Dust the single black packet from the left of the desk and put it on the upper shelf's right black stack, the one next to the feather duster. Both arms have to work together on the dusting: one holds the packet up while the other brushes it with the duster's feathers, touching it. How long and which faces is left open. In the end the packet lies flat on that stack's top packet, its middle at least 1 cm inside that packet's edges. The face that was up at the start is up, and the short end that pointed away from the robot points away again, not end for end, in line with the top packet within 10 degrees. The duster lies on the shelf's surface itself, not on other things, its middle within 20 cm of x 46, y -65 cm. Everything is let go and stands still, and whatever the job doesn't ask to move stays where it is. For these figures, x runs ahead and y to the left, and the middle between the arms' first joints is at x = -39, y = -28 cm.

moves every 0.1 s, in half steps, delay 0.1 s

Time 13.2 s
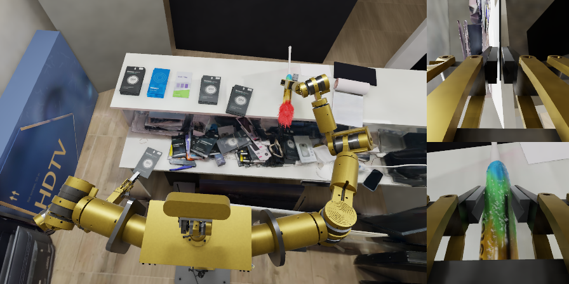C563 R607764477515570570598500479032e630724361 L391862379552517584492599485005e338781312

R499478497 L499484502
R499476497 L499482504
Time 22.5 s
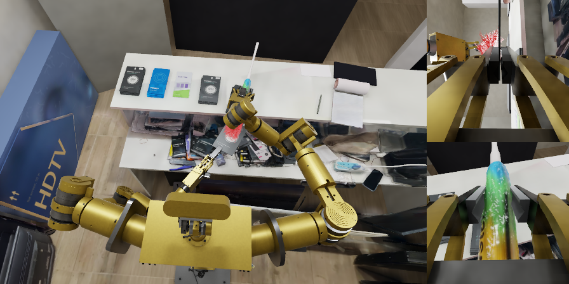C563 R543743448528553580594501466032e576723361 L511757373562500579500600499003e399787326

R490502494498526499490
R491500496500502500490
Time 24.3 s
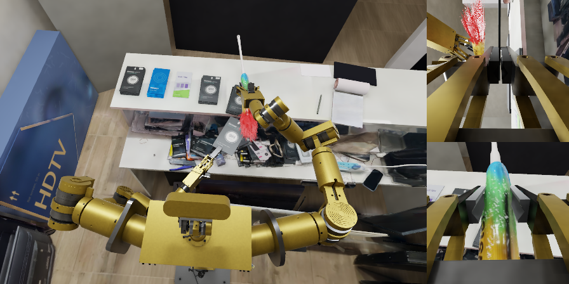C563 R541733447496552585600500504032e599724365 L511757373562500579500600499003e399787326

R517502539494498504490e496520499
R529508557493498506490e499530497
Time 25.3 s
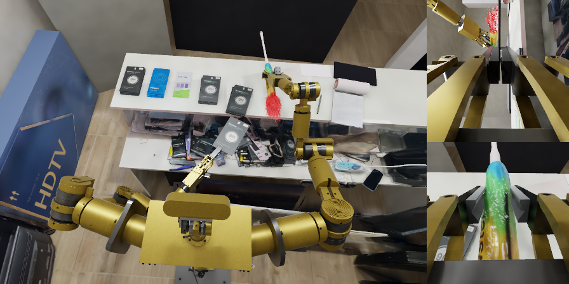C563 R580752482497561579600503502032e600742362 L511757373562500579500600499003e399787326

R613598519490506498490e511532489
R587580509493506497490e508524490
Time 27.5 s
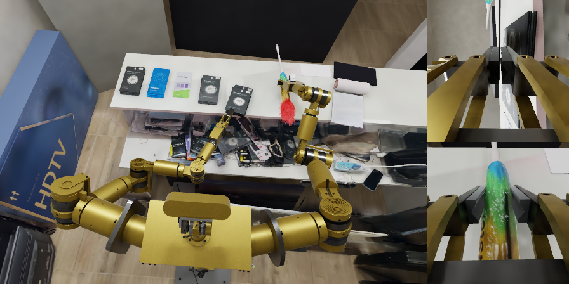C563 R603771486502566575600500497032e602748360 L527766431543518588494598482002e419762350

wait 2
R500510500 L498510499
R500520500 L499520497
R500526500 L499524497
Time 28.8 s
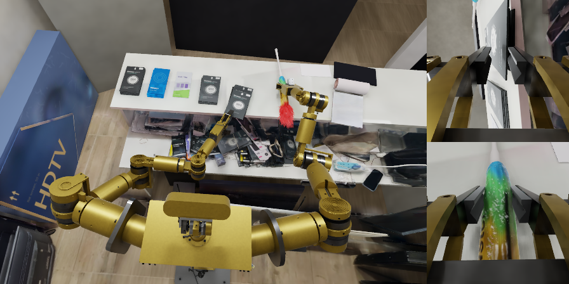C563 R603779486502566575600500497044e602753357 L527775432542537583488593465025e421756354

R500502500500500500509 L504508500472500506500e518436531
R500492496 L498494495488500504500
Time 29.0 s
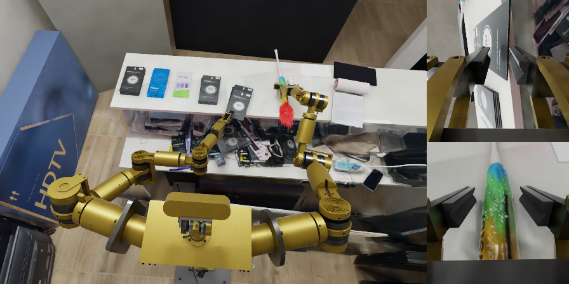C563 R603779486502566575600500497061e602753357 L528777431541548578485587454028e423750356

R498482493 L496488483
R500474494500500500506 L495498474
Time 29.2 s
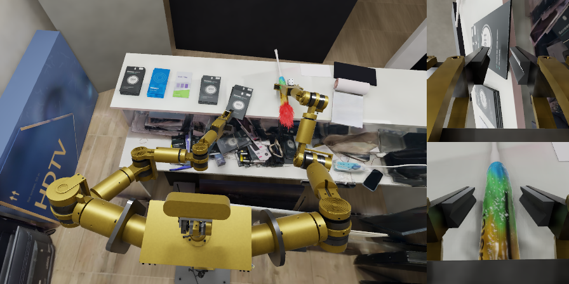C563 R603779485502567575600500497061e602753358 L527775431540550577485586451028e424747357

R500474494500500500506 L492502476e492492510
R500474494502500501507 L492502476e492488514
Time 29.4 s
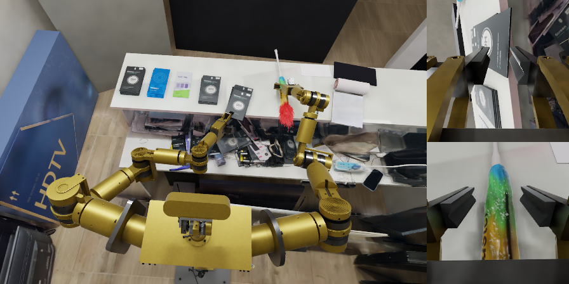C563 R603776484502567574600500497064e602752358 L527776427541551576485586451028e424748357

R498474493 L490494481
R501476492500500500505 L493490480500500500506
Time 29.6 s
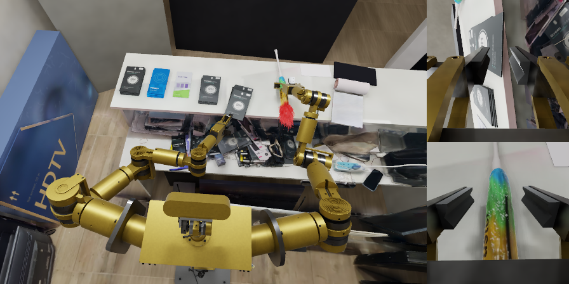C563 R603774483502566575600500498068e602751358 L526776425541551576485586451028e423747358

R501474492 L495486481500500500506
R500472494500500500505 L498484484500500500508
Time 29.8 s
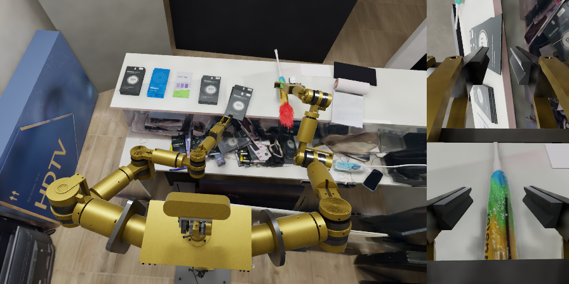C563 R603772482501567575600500498070e602750359 L525775423540551576484586451031e423747359

R498474493 L498484488500500500505e499474514
R500474494502500501506 L497482490500500500507e497470518
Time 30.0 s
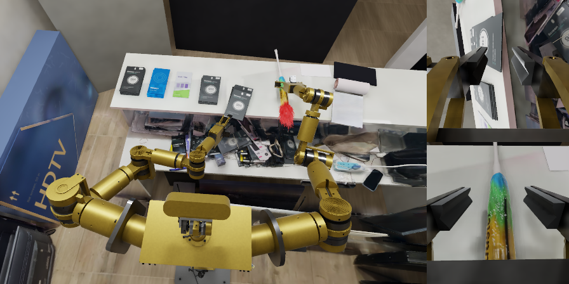C563 R603769481501567574600500498072e602749359 L525774422540551576485586451036e423746359

R500474494 L498474493502502501505
R501476492500500500505 L498478495500500500508
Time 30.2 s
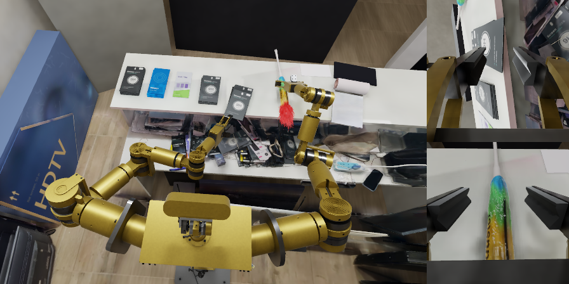C563 R603767481501567575600500498075e602749360 L525772420540551576484586451039e423743361

R500474494 L497482492500500500506
R500474494500502500505 L497482490500500500508
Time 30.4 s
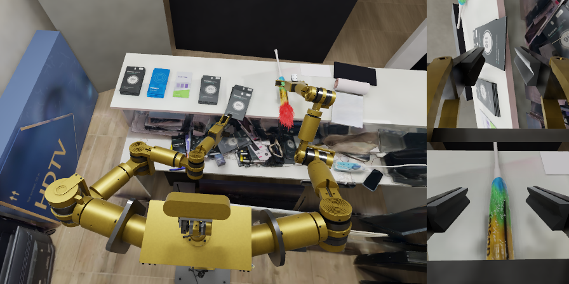C563 R603764480501567574600501498078e603747360 L523769420540551576484586451044e423742361

R498474493 L499482491500500500505e500476511
R499482497 L500488494e498478510
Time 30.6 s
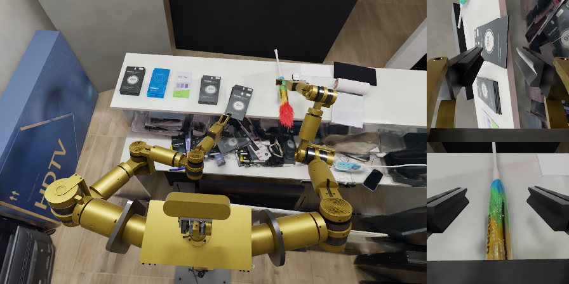C563 R603762479502567574600500497079e603746361 L523768419540551576485585450047e423741361

R500494500 L500492500
hold
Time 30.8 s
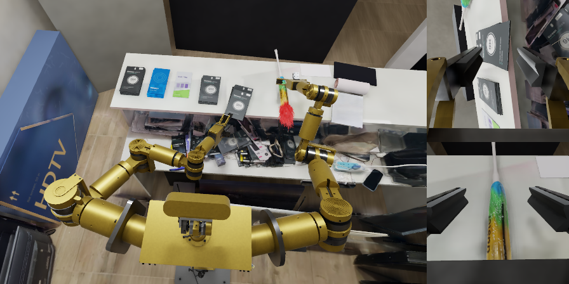C563 R603760479502567575600500497080e602745361 L524767418540551576484586451048e423739362

hold
hold
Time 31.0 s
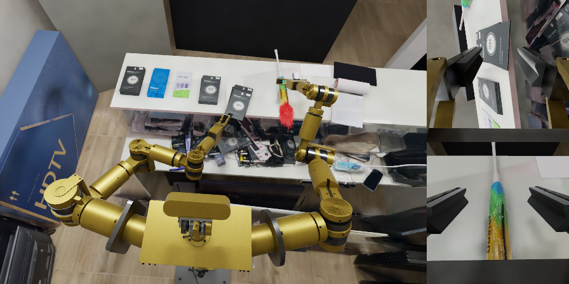C563 R603760479502567575600500497080e602745361 L524767418540551576484586451048e423739362

hold
hold
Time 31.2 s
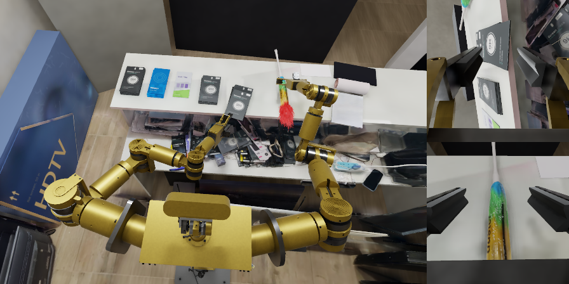C563 R603760479502567575600500497080e602745361 L524767418540551576484586451048e423739362

hold
hold
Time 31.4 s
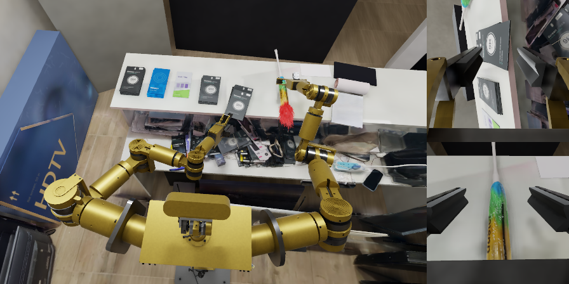C563 R603760479502567575600500497080e602745361 L524767418540551576484586451048e423739362

hold
hold
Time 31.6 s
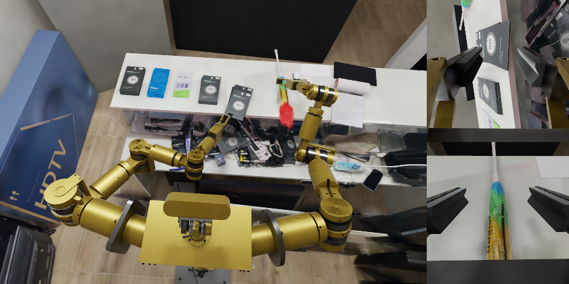C563 R603760479502567575600500497080e602745361 L524767418540551576484586451048e423739362

hold
hold
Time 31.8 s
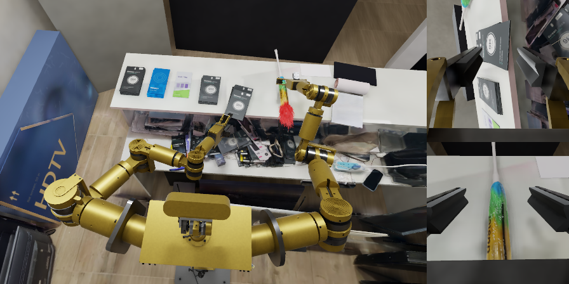C563 R603760479502567575600500497080e602745361 L524767418540551576484586451048e423739362

hold
hold
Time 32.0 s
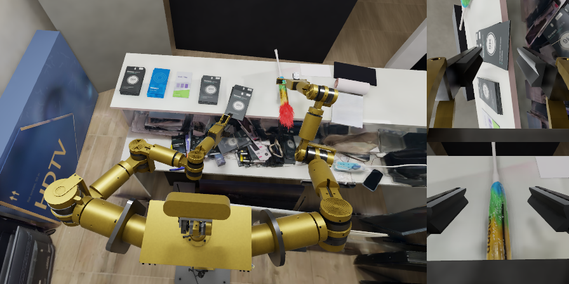C563 R603760479502567575600500497080e602745361 L524767418540551576484586451048e423739362

done
